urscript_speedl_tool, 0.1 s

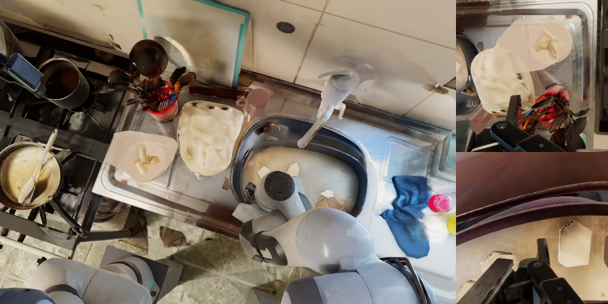R 111 1223 127, -1 100 0, -84 -1 55, 46. L -370 674 273, 19 97 -16, -93 23 30, 88. Camera 1368, 0 97 23, 100 0 0

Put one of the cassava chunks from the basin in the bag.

speedl(in_tool([0.001, 0.000, 0.024, 0.00, 0.00, 0.00]), a=5) # right
rq_move(122) # right
speedl(in_tool([0.000, 0.000, 0.000, 0.00, 0.00, 0.00]), a=5) # left
rq_move(0) # left
